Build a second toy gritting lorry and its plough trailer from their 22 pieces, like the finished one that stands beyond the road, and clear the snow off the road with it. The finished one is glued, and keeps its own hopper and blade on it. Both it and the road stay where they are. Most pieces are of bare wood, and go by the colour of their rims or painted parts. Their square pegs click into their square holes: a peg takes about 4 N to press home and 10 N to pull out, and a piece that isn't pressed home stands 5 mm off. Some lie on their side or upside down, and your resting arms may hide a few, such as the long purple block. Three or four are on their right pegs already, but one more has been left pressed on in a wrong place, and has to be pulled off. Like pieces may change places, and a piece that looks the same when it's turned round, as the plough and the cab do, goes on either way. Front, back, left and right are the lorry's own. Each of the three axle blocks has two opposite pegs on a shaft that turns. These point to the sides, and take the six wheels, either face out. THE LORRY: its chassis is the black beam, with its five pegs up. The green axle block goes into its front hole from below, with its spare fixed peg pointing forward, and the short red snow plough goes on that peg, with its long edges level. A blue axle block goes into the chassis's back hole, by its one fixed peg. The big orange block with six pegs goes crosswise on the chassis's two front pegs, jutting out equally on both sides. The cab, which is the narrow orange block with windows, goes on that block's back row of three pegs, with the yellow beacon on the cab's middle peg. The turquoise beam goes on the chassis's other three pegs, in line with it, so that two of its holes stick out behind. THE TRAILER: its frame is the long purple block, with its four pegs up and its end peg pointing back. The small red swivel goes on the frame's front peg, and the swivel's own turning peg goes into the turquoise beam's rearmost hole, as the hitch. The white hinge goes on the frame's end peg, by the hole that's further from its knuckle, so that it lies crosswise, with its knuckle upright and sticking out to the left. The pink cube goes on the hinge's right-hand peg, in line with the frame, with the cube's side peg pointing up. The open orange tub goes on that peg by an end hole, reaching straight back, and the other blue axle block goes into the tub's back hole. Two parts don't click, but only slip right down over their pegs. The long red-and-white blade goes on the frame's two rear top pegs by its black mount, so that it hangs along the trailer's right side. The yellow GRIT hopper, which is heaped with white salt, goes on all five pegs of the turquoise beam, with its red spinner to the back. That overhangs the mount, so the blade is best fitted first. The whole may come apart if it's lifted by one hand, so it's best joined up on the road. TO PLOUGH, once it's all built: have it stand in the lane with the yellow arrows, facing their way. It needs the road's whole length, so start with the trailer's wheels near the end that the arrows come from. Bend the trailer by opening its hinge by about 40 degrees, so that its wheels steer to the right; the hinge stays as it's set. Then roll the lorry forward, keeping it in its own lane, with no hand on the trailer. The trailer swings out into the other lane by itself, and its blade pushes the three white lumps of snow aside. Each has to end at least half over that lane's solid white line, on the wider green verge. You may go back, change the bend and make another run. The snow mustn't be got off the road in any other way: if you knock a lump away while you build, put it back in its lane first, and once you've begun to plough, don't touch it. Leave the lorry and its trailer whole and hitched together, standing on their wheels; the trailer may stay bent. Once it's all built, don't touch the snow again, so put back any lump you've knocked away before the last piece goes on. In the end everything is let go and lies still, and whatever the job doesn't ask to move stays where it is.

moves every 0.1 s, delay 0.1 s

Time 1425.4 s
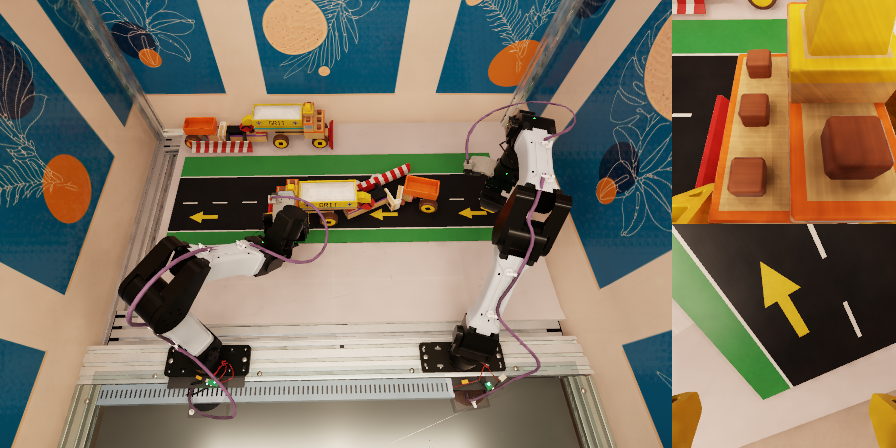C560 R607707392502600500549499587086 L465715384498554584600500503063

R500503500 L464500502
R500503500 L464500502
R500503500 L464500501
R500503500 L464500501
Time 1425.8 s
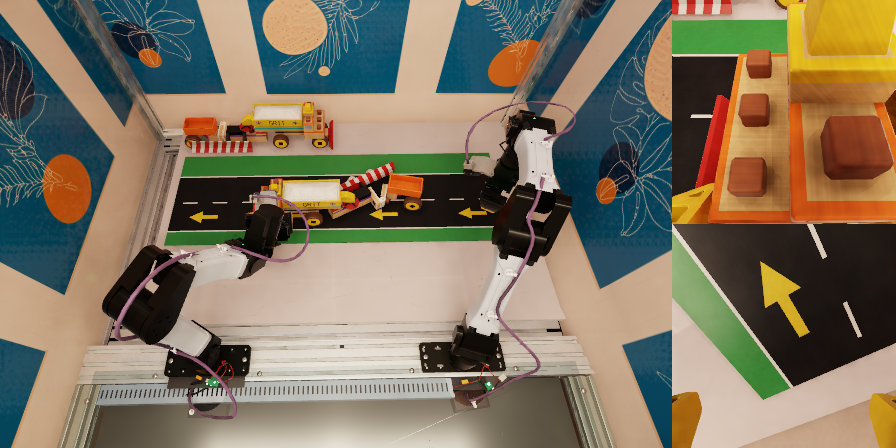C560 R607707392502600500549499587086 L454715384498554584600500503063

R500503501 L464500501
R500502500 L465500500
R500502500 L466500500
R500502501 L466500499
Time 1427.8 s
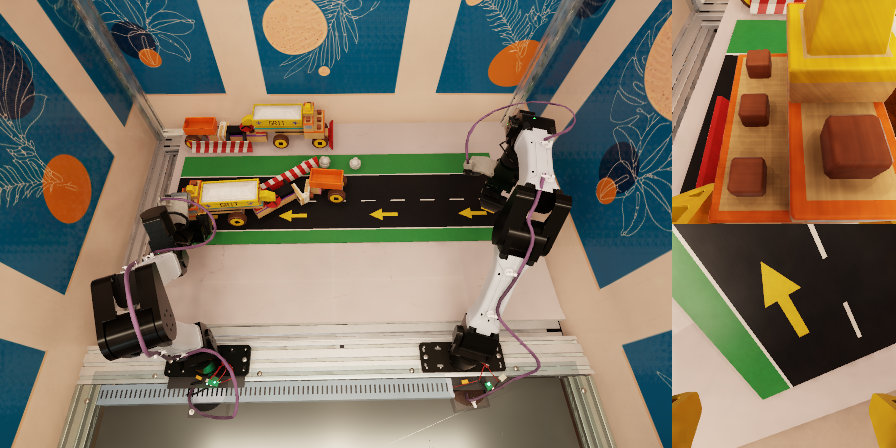C560 R607707392502600500549499587086 L401715383495553585600501506063

R500502501 L490500503498505500490
R500502501 L492500503498505499490
R500502501 L493500503498504499490
R500502500 L493500503498504499490
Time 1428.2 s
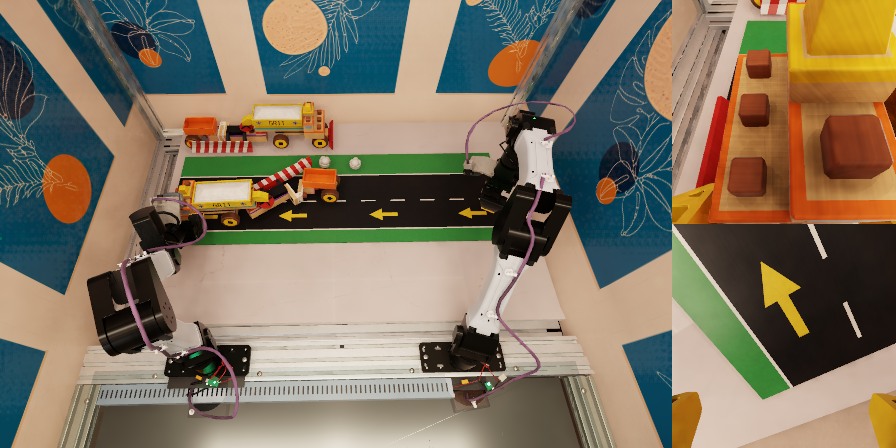C560 R607707392502600500549499587086 L396715383495553585600501505063

R500502500 L493500503498504499490
R500502501 L495500503498504499490
R500502501 L494500503498504499490
R500502501 L494500503498503499490
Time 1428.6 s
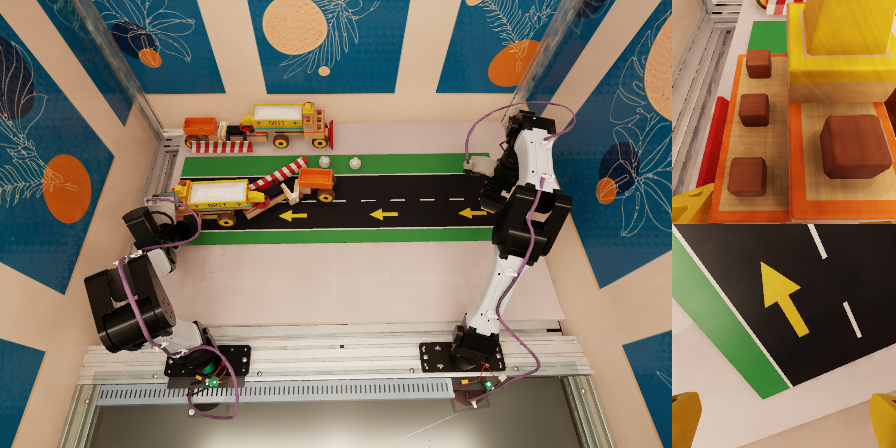C560 R607707392502600500549499587086 L394715383496553585600501505063

R500502500 L494500503498503499490
R500502500 L497500502498503499490
R500502500 L499500502498503499490
R499502500 L500500502498503499490
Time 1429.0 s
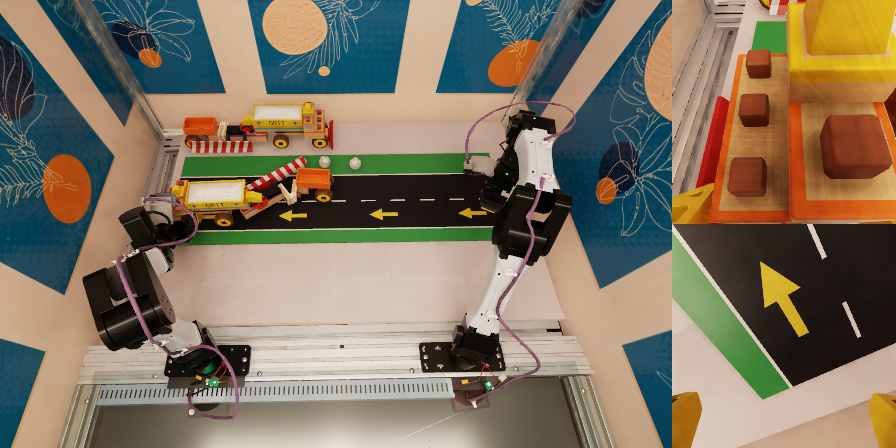C560 R607707392502600500549499587086 L393715383496553585600501505063

R499502500 L500500503498503499490
R500502500 L500500503498503499490
R500502500 L500500502498503499490
R500502500 L500500502498503499490
R500502500 L500500502498503499490
R500502500 L500500502498503499490
R500502500 L500500503498503499490
R500502500 L500500503498503499490
R500502500 L500500502498503499490
L500500502498503499490
L501500503498503499490
L501500502498503499490
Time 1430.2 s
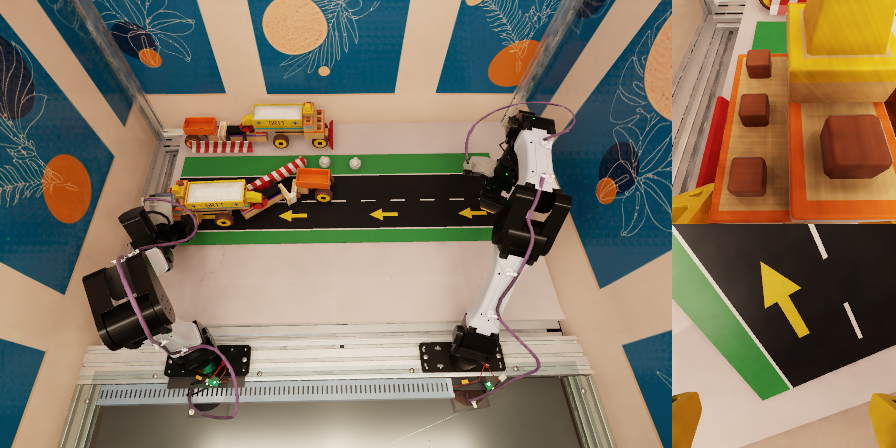C560 R607708392502600499549500587086 L393715383496553585600501504063

L500500502498503499490
L500500502498503499531
L500500502498503499531
L500499502498503500526
L499490506502503502500
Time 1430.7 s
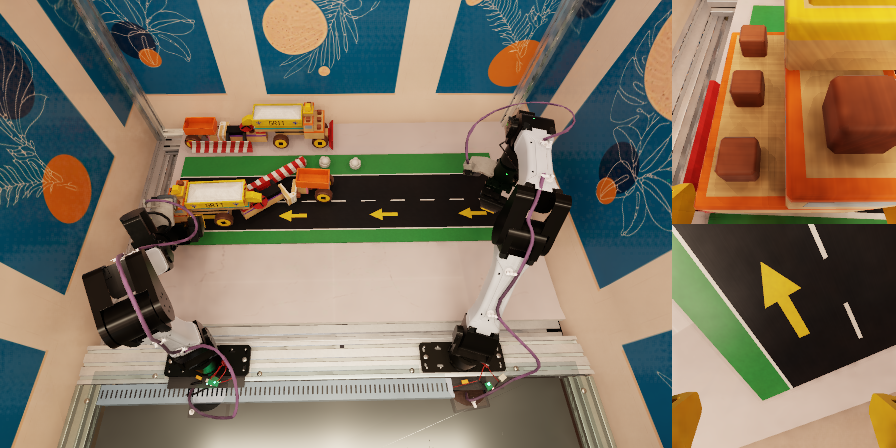C560 R607708392502600499549500587086 L393719382498558581600498505092

L497484509505503503500
L497482510505503503500
L497482511506503503500
L497477504506503503500
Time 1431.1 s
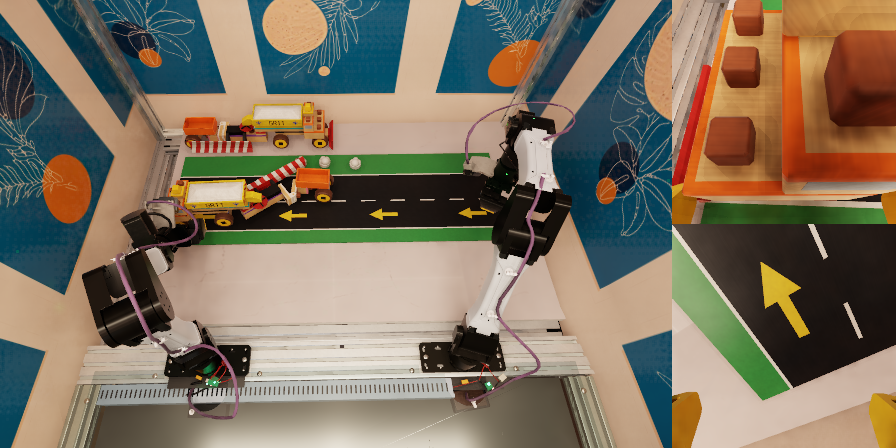C560 R607708392502600499549500587086 L394720381498559581600497504092

L497471497506503503500
L498461489507504504500
L500451483509505505500
L506440490510510507500
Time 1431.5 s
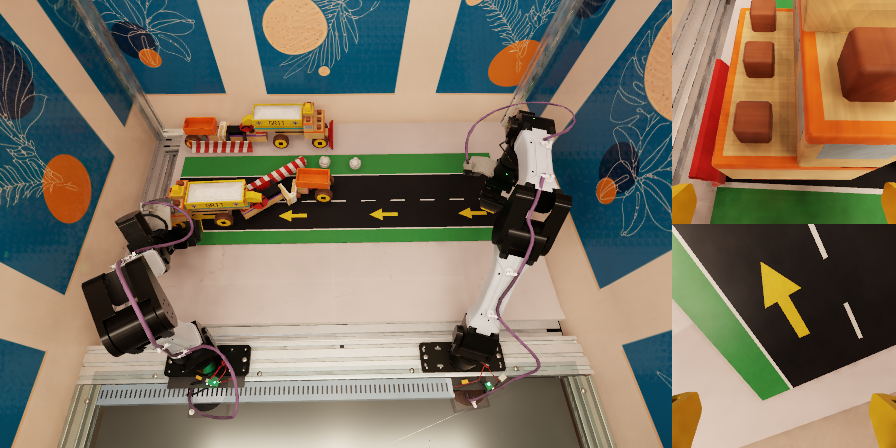C560 R607708392502600499549500587086 L392714377496558582600499505092

L511438498510515507500
L515431507510520509500
L515419513513522511500
L519413511515524512500
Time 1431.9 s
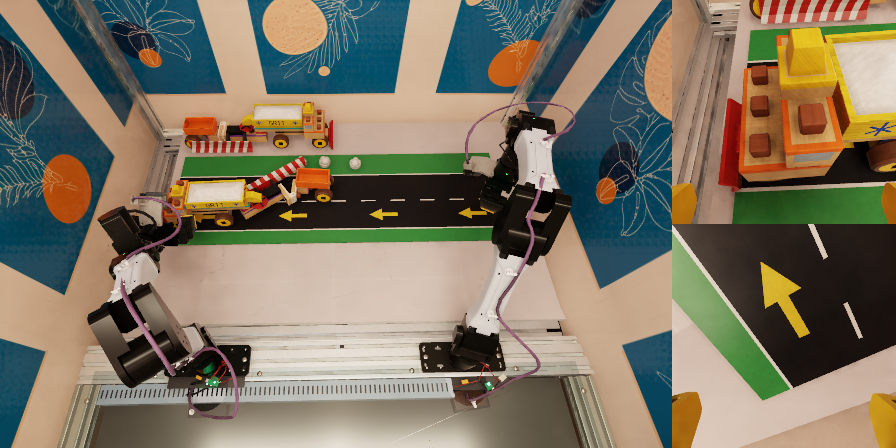C560 R607708392502600499549500587086 L394699377503553585600504493092

L523413507515525512500
L527417502514526511500
L530420499512527511500
L531427498511528508500
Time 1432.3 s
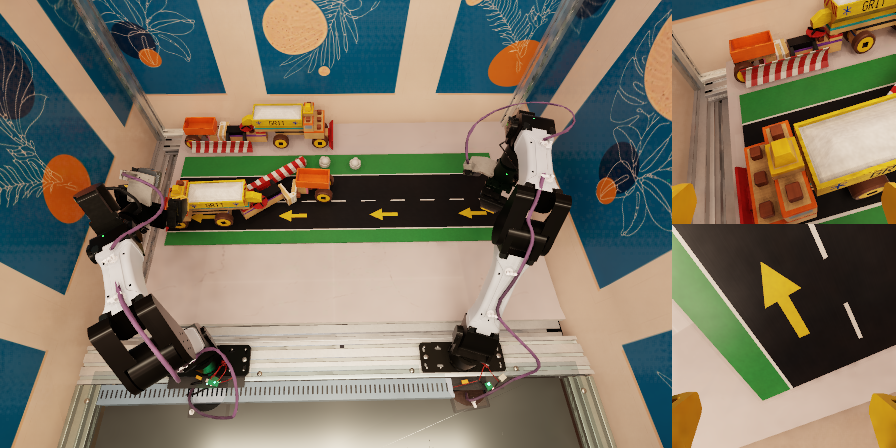C560 R607708392502600499549500587086 L398678380517545588595515473092

L531434498509529506500
L528451501505530501500
L524466504502529497500
L519478508500528492500
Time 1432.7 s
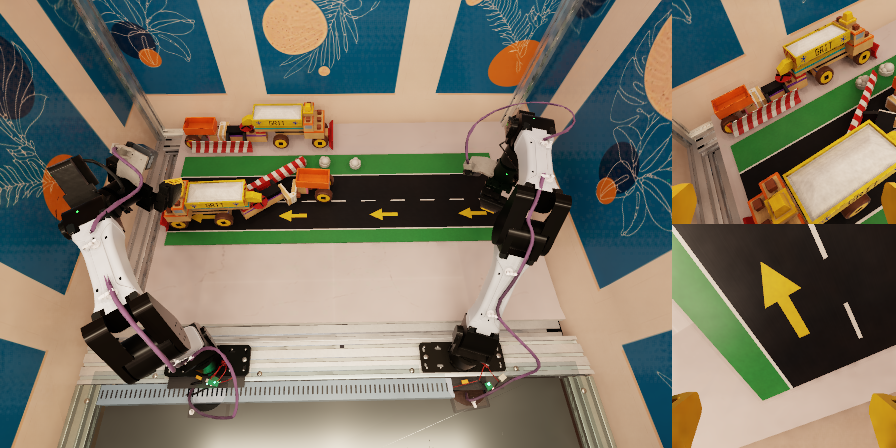C560 R607708392502600499549500587086 L403662383537542583585520451092

L517484509499526488500
L514485504501520490500
L512487501502516490500
L511486500504513491500
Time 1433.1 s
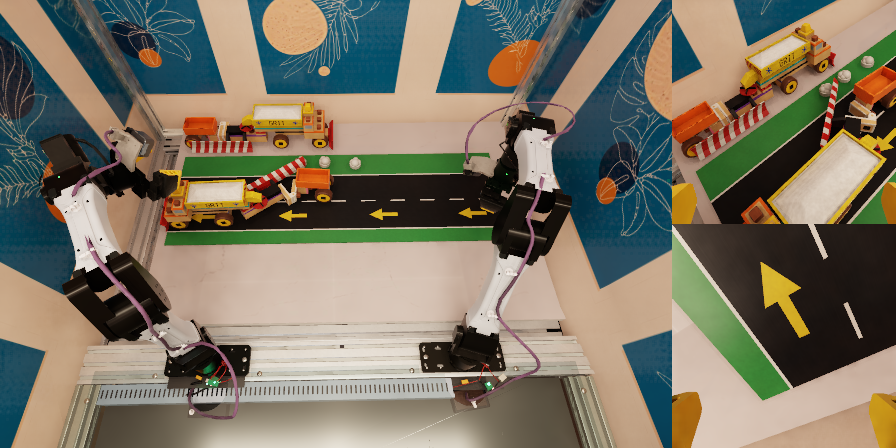C560 R607708392502600499549500587086 L405663388555543571576508436092

L507484504505512491500
L506486504504510492500
L505485503504508492500
L505485502505507492500
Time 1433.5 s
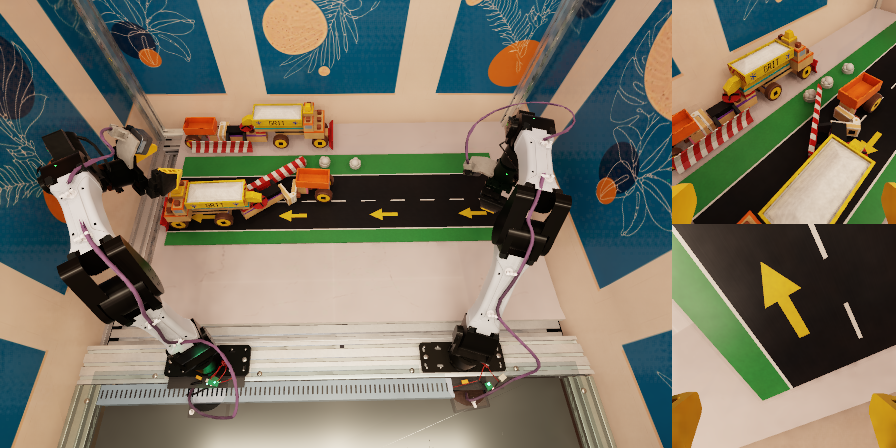C560 R607708392502600499549500587086 L405665390563540566572503430092

L504484503505507492500
L504484502505506494500
L503483501505505495500
L504483498505504495500
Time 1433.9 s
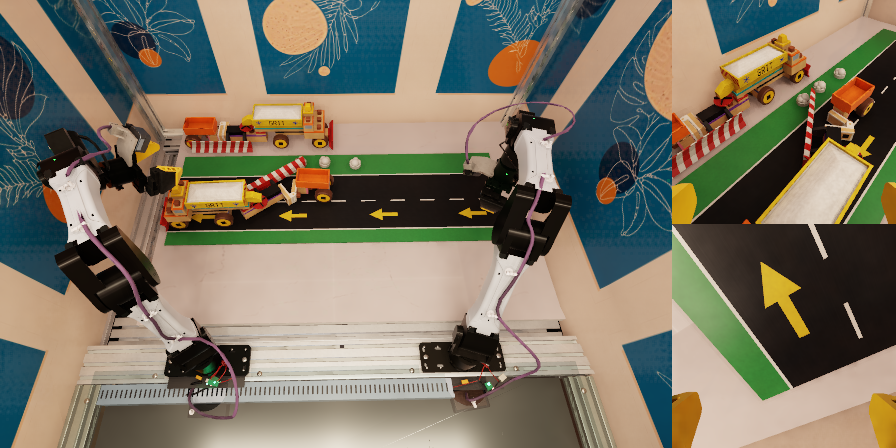C560 R607708392502600499549500587086 L405666392567538564569499428092

L504482499506504496500
L504483499506503496500
L503483499506503496500
L503482499506503496500
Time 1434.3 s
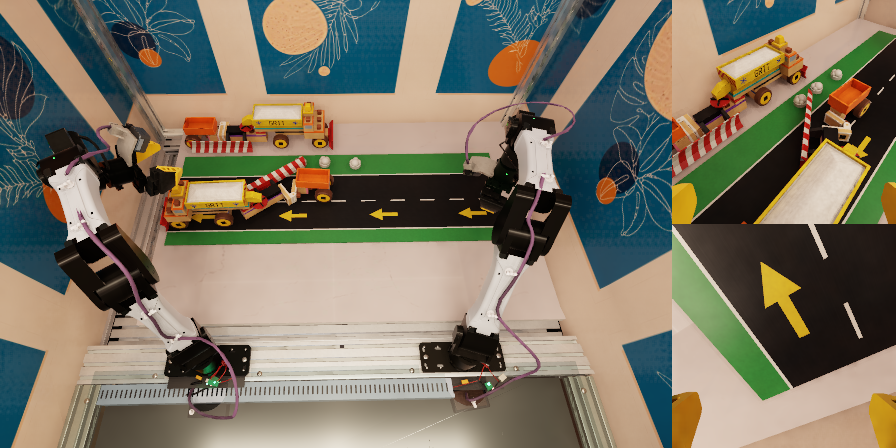C560 R607708392502600499549500587086 L405665392568537563568498427092

L503482499506503497500
L503483499505503497500
L503482499505502497500
L503483498505502497500
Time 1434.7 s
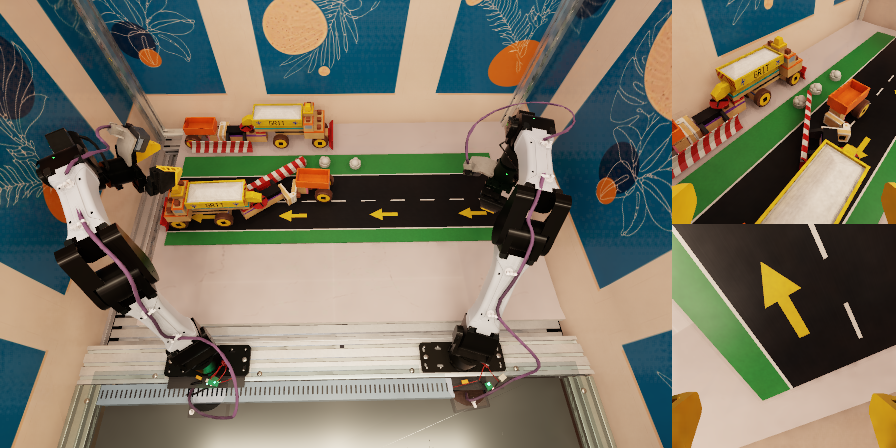C560 R607708392502600499549500587086 L405665392568537563568498427092

L503483498505502497500
L503483498505502497500
L504483498505502497500
L503483498505502497500
L503483498505502497500
L503483498505502497500
L504483498505502497500
L503483498505502497500
L503485498505502497500
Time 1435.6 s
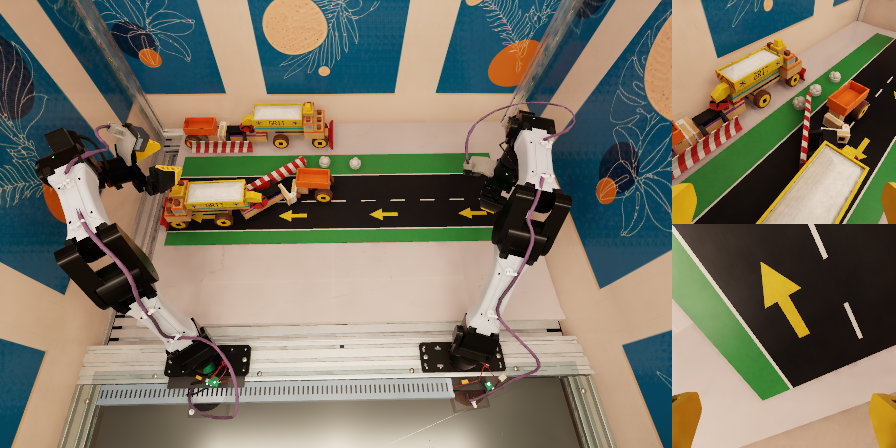C560 R607708392502600499549500587086 L405665392569536563568498427092

L503486499505502498500
L503487499504502498500
L503487499504502498500
L503487499504502498500
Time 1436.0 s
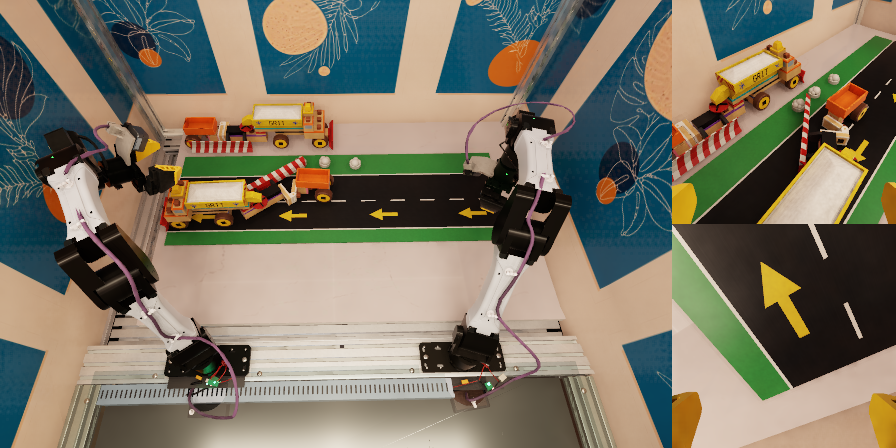C560 R607708392502600499549500587086 L405664392569535563568498426092

L503488499504502498500
L502488499504501498500
L502488499504501498500
L502488499504501498500
L502488499504501498500
L502488499504501498500
L502489499504501499500
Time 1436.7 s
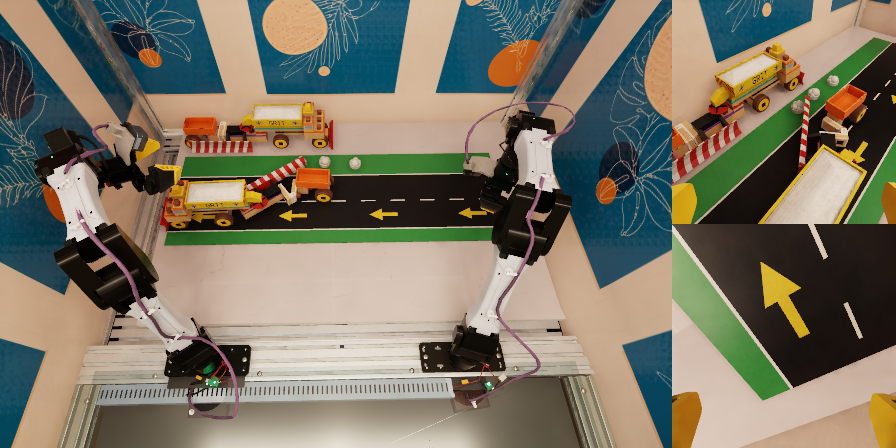C560 R607708392502600499549500587086 L405663392570534563567498426092

L502491500503501500500
L501492500
L501493500
L501494499
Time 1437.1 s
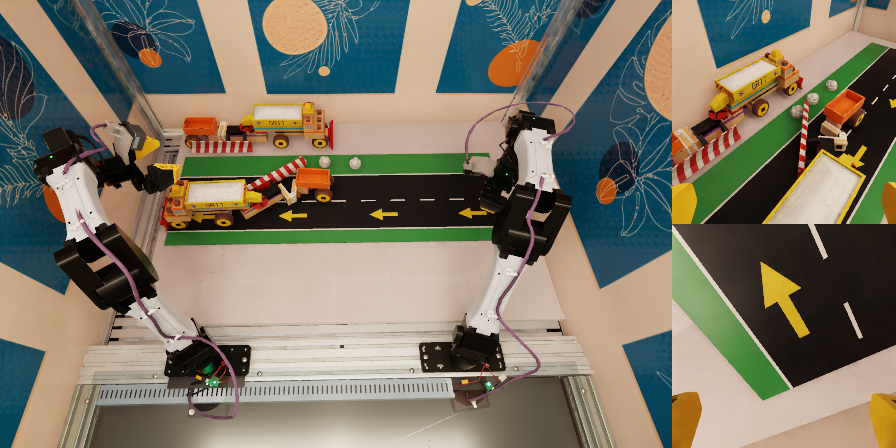C560 R607708392502600499549500587086 L405662392570532563567499426092

L501496499
L501496499
L501496499
L501496499
L501496499
L501497499
L501497499
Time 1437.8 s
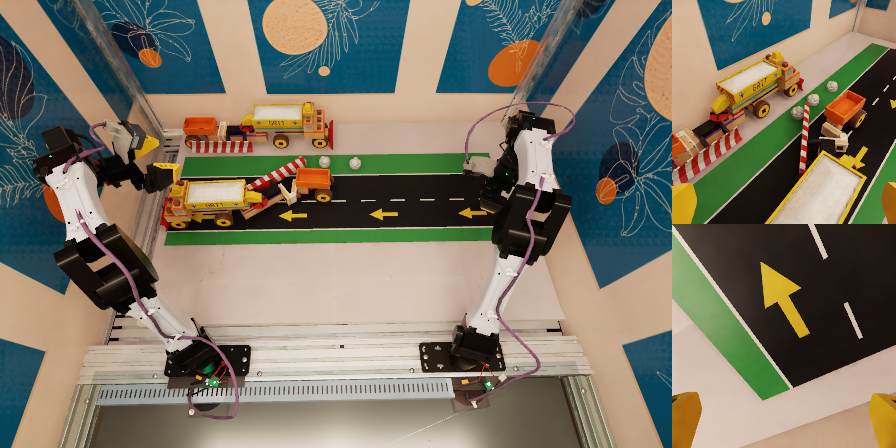C560 R607708392502600499549500587086 L405662392570532563567499426092

L501498499
L501498499
L501499499
L501499499
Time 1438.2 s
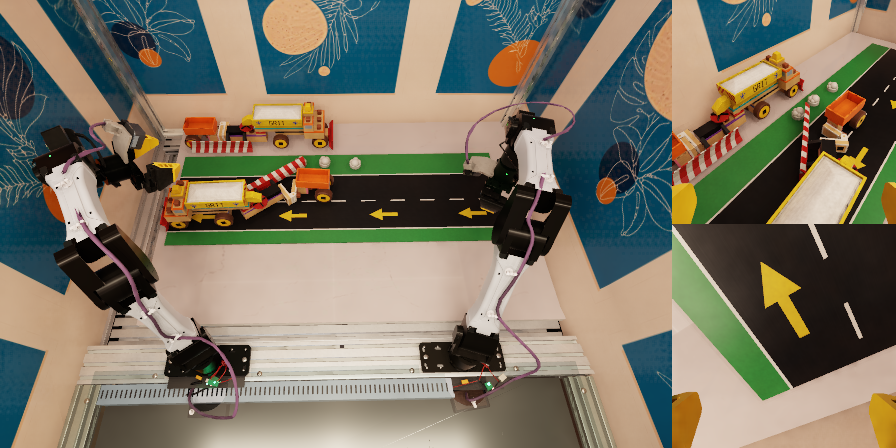C560 R607708392502600499549500587086 L405661392570532563567500426092

hold
hold
hold
hold
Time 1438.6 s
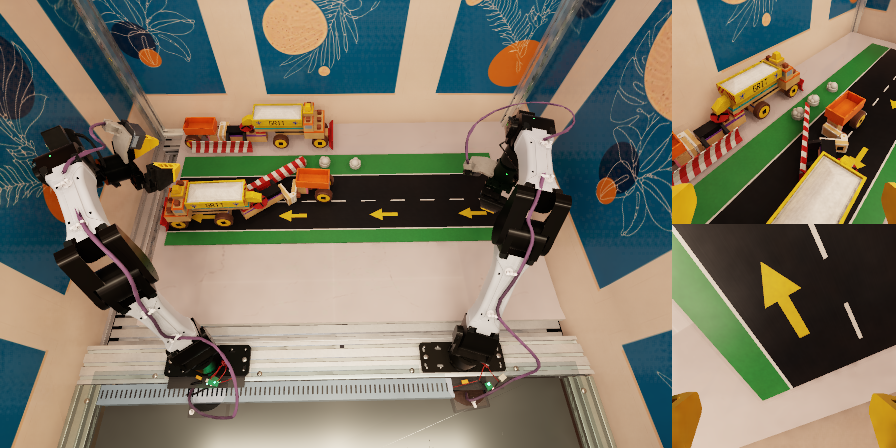C560 R607708392502600499549500587086 L405661392570532563567500426092

done
